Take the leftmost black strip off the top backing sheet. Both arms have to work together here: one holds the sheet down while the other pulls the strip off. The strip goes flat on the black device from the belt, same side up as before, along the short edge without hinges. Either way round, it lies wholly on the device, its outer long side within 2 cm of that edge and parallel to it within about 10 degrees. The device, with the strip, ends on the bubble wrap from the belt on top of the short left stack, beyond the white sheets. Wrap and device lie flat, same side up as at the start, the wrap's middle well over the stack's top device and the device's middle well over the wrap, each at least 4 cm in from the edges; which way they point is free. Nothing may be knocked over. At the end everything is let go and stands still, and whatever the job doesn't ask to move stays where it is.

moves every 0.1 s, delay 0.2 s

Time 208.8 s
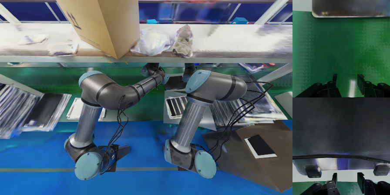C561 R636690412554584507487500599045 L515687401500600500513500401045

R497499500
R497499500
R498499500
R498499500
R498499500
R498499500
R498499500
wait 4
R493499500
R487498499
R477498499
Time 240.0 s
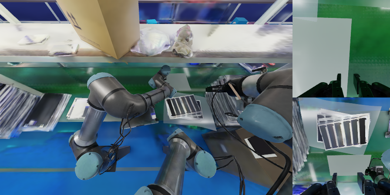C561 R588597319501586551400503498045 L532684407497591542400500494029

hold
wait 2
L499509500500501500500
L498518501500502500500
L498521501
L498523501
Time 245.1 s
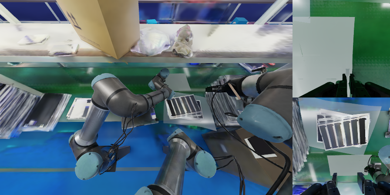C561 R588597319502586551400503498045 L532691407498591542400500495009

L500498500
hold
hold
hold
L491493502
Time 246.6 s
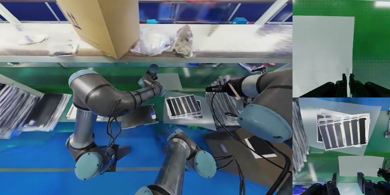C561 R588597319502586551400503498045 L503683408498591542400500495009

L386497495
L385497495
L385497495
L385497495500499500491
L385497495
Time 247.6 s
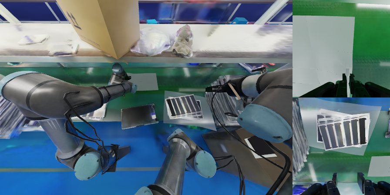C561 R588597319502586551400503498045 L435680407497591542400500494009

L385496495500498500491
L385497494
L385497495
L385497495
L385498495
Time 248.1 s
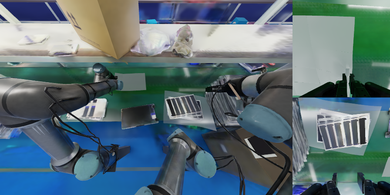C561 R588597319502586551400503498045 L401679406497591542400500492009

L385498492
L385498490
L389498485500496500491
L392498481500492500491
L399498477500485500491
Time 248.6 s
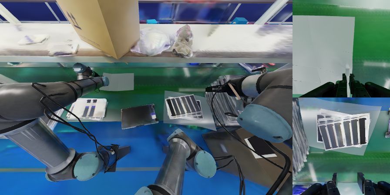C561 R588597319502586551400503498045 L367678404497591542400500492009

L404498473500480500491
L409498469500476500491
L412498466500474500491
L414498464500473500491
L415497462500473500491
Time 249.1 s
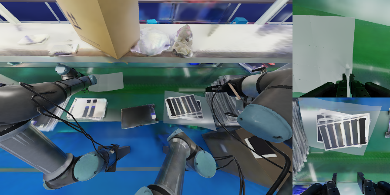C561 R588597319502586551400503498045 L338677397489591541403500474009

L416497461500472500491
L417497460500472500491
L418498458500471500491
L419498457500471500491
L421498455500465500491
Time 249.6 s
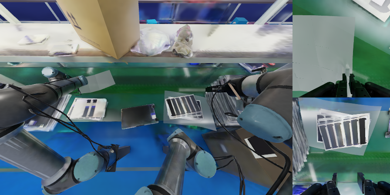C561 R588597319502586551400503498045 L313675386478591536415500448009

L424499454499460500491
L427499453499455500491
L429499452499451500491
L433499448500449501491
L436500445500447501491
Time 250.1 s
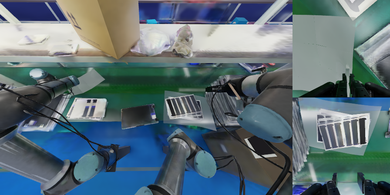C561 R588597319502586551400503498045 L290674373466591524442500419009

L444500440500455501491
L451500437500464501491
L461501434500473500491
L468501431500480500491
L476500429500485500491
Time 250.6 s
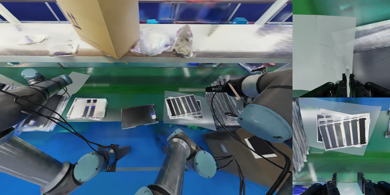C561 R588597319502586551400503498045 L272674356458591507484500401009

L481501427500487500491
L486501424500491500491
L490502422500494500491
L494502420500497500491
L497503419
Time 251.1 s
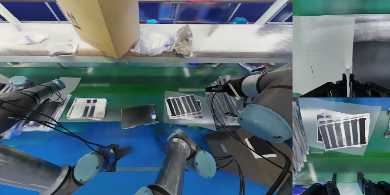C561 R588597319502586551400503498045 L266674335458591501498500400009

L499503418
L500503418
L501503418
L501503418
L501504418
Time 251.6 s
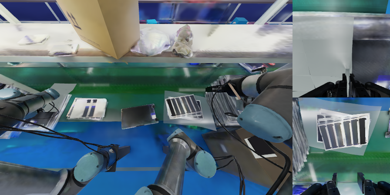C561 R588597319502586551400503498045 L265675313458591500499500400009

L501504419
L501506429
L501507439
L501508448
L501509454
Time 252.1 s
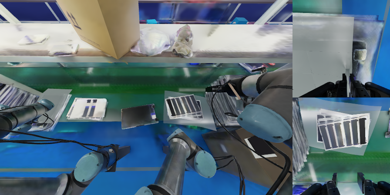C561 R588597319502586551400503498045 L265676287458591500499500400009

L500507466
L500505477
L500503487
L500501493
L499501497
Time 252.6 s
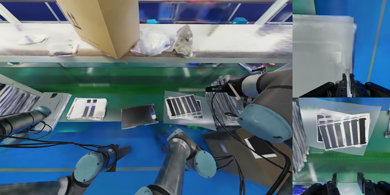C561 R588597319502586551400503498045 L265678277458591500499500400009

hold
hold
hold
hold
hold
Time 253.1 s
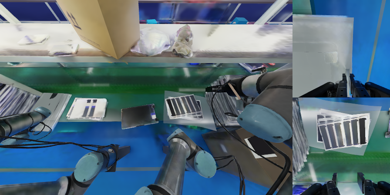C561 R588597319502586551400503498045 L265678276458591500499500400009

L500500501500500500521
L500500501500500500521
L500500501500500500521
L501500501500500500521
L501500500500500500517
hold
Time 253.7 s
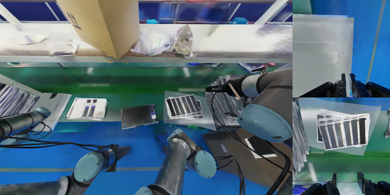C561 R588597319502586551400503498045 L265678276458591500499500400028

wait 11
L502486500
L505472500
L518462506499502500500
L530456513499504499500
L553466526498510498500
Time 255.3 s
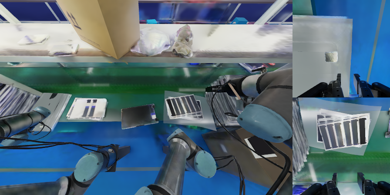C561 R588597319502586551400503498045 L266675276458591500499500400030

L572477536498515496500
L587488545498519495500
L596495550497521495500
L600499553497522495500
L602501554497523495500
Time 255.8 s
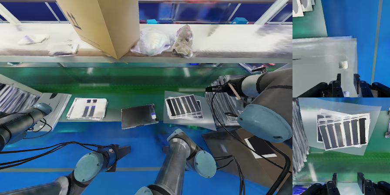C561 R588597319502586551400503498045 L284666285461592504486498401030

L603501554497523494500
L604502554497523494500
L604502554497523494500
L604502554497523494500
L604502553497523494500
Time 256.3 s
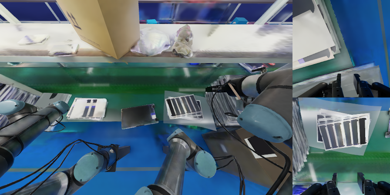C561 R588597319502586551400503498045 L315666302467594510463497407030

L604502553497523495500
L605502552497524495500
L606502551496524495500
L607502548496524494500
L608502546496524494500
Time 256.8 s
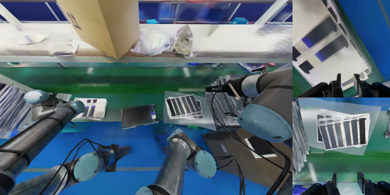C561 R588597319502586551400503498045 L346666318475596514442497419030

R500510502498504502500 L610503542496524494500
R500520503495509505500 L611504538497524494500
R500541507490519509494 L612504534497524494500
R500559509486527513494 L613505531497524494500
R500574511483534516488 L614506526496520495500
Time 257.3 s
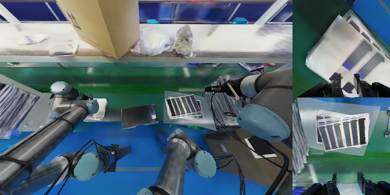C561 R588600319502587549400501502045 L379667331485598515423498436030

R500582512481538518488 L615506523496517496500
R500587513479541518487 L616507519496513497500
R499589513478542519488 L616507515496510498500
R499590513478542519487 L616508510496509499505
R499590513478542519488 L617509507496508499505
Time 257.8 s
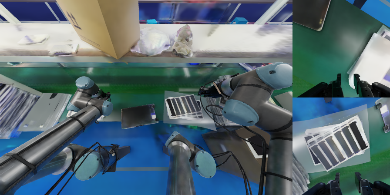C561 R589623323500595531409487540033 L413668338492599514412500452030

R499590513478542519486 L617509502496508499507
R498590513478542519488 L617510498496507499507
R498590513478542519486 L617510494496507499506
R498590513478543519488 L616511491496507499500
R498590513478543519487 L616511489496507499500
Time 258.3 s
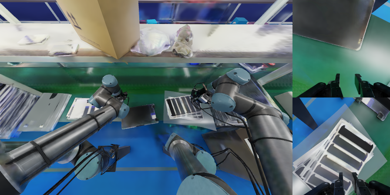C561 R589650327489599511439484577016 L447671339494599511409499459035

R498590513478543519488 L616512487496507499500
R498578511481537517490 L616512487497507499500
R498566510484531514491 L616512486497507498500
R499546506489521510495 L616512486497507498505
R499528504493513506500 L616512486496507499505
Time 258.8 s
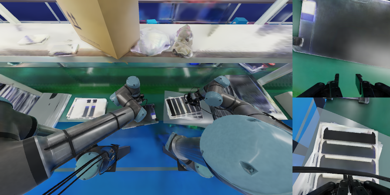C561 R588675331471596498479495598003 L482674336496600508406499466038

R500515503496507503500 L616512486496507499506
R500507502498504502500 L616513486496507499506
R501503501 L616513485496507499505
R501501501 L616513485496507499500
L616513485496507499500
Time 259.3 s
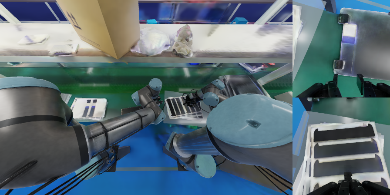C561 R588682332466594496490500599000 L516677332498600505404500473043

L616513485496507499500
L601511487497506499500
L585510489497505499500
L558507492498504500500
L536505494
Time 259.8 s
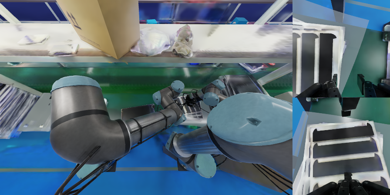C561 R588682332465594496491501600000 L549680328500600501402500480045

L520504496
L510503497
L505502498
L502502498
hold
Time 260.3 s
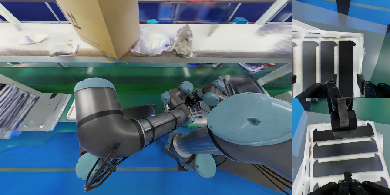C561 R588682332465594496491500600000 L558681327500600500402500482045

hold
hold
hold
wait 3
L500498501
L500498501
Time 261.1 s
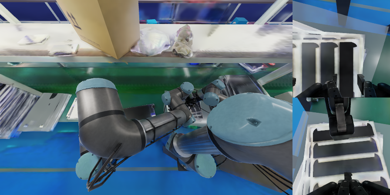C561 R588682332466594496490500600000 L558682326499600500402499482045

L500498501
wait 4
R499508504 L500508502
R498515507 L499515505
R497518507 L499521506
R498518506 L498525507500499500500
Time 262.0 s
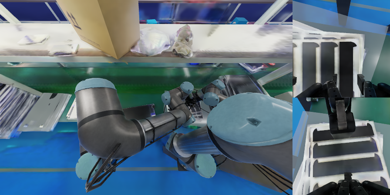C561 R588683332466594496490500600000 L558682327500600500402500482045

R498514504 L498523505
R499511502 L498520503
R499507501 L498516501
R499504501 L499513500
R499502500 L499509500
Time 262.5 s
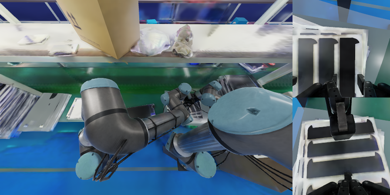C561 R587688334466594496490500600000 L558688328500600500402500481045

L499507500
L499505500
L499504500
L499503500
L499503499
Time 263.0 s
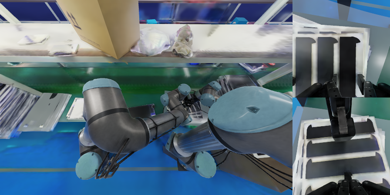C561 R587688334466594496490500600000 L558689329500600500402500481045

hold
hold
hold
hold
R501500500 L501499500
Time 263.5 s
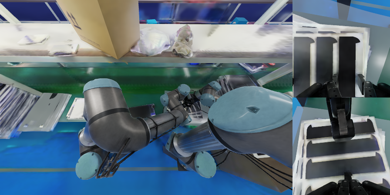C561 R587688334466594496490500600000 L558690328500600500402500481045

R501501500 L501498500
L501498500500500500460
L500498500500500500460
L500498500500500500460
hold
L500499500500500500463
L500499500500500500465
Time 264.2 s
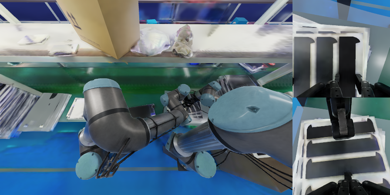C561 R587688334465594496490500600000 L558690329500600500402500481035

L500499500500500500465
L500499500500500500465
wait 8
L501499500
L501498500
L501497500
L500496500
L500493500
L499490500
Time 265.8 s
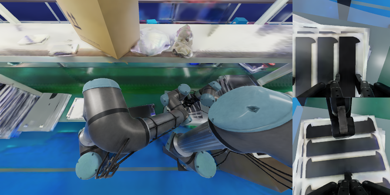C561 R587688334466594496490500600000 L558689329500600500402500481035

L499485500
L499481500
L499485500
L499489500
L499494500
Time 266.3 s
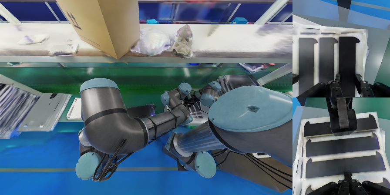C561 R587688334466594496490500600000 L558685329500600500402500481035

L499497499
hold
hold
hold
hold
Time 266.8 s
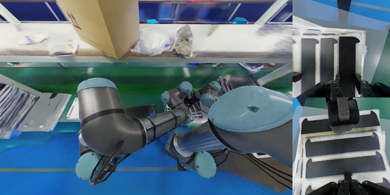C561 R587688334466594496490500600000 L558683329500600500402500481035

hold
R499487500 L490501497
R499473500 L480501495
R497464500502495499514 L459501490
R494458500504490499505 L440500486
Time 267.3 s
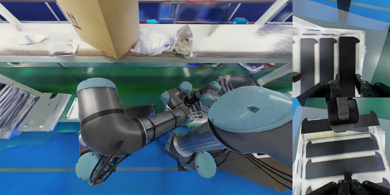C561 R587687334465594496490501600000 L557683328499600500402499481035

R491460500507478498518 L425500483
R489462499510468498518 L416500480
R487465499512460498520 L411500479
R485466498514455498524 L409501478
R484467498514453497528 L408501477
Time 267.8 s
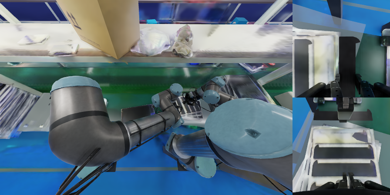C561 R585675334468595496471495596015 L537683323499600500402499481035

R483467498515452497525 L408501477
R483467498515451497528 L408501477
R482467498515451497525 L408500477
R482467498515451497529 L408500477
R482467499515451497526 L408500477
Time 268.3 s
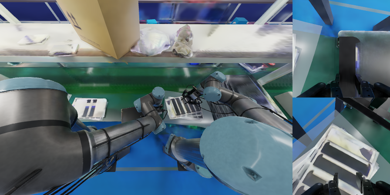C561 R580666333473596495429483569043 L510683317500600500402500481035

R482467499515451497528 L407501477
R482467499515451497526 L407502477
R484472499513457498521 L411503478
R487476499511463498518 L415504479
R491483499508475498508 L423506480500501500490
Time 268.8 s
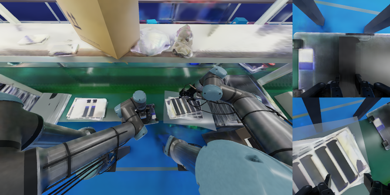C561 R574656333477597498405478523079 L482683311500600500402500481035

R495489499505484499505 L429508482
R497494500503492499500 L433509483
R499497500501496500500 L436510484500502500490
L445509486
L454508488
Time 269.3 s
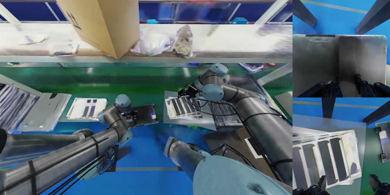C561 R572652332479598500402479501087 L459685305500600500402500482035

L468506492
L480504495
L489502497
L495501499
L497501500
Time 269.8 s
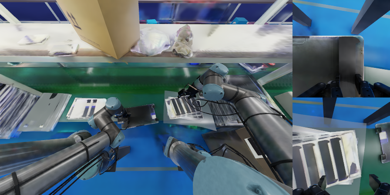C561 R572652332479598500402479500087 L448687303500600500401500483035

L499500500
hold
hold
hold
hold
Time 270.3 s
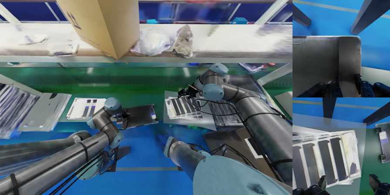C561 R572652333479598500402479500087 L448687302500600500401500483035

L500505501
L499510502
L499511502
L498512501
L499509501
L499506500
L499503500
hold
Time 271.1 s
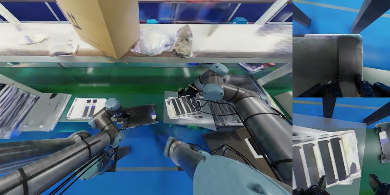C561 R572652333479598500402479500087 L448690303500600500401500483035

hold
hold
L500501500500500500514
L500501500500500500511
L500500500500500500511
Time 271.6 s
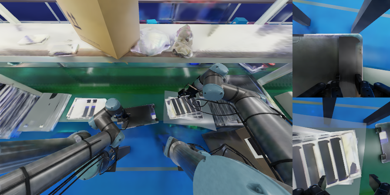C561 R572652333479598500402479500087 L447690303500600500401500483035

L500500500500500500511
L500500500500500500511
hold
hold
hold
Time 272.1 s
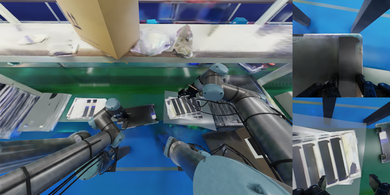C561 R572652333479598500402479500087 L447690303500600500401500483046

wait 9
L501486500
L501471500
L508466497503491498500
L514464495505482496500
L522472492509470494500
L529480489512461492500
L533488487513455491500
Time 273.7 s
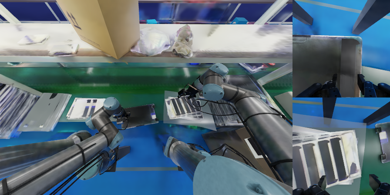C561 R572652333479598500402479500087 L449682302501600503403502474046

L536492486514451490500
L537495485515449489500
L538496485515449489500
L538496485516448488500
L538496485516448488500
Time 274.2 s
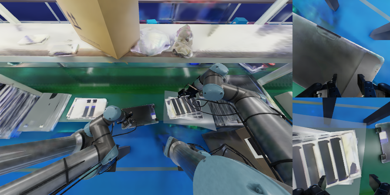C561 R572652333479598500402479500087 L459679298505598519427516433046

L537496485516448488500
L536497484516447488500
L535498483516446488500
L534499482517446488500
L534501480523454490500
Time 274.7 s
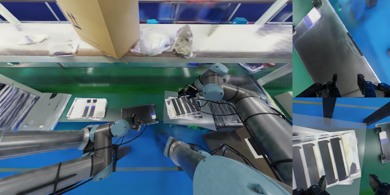C561 R572652332479598500402479500087 L469679294501594535472534410046

L535503478530462492500
L534506475540474496500
L533509472548484500500
L530511471553492503500
L527513470557498506500
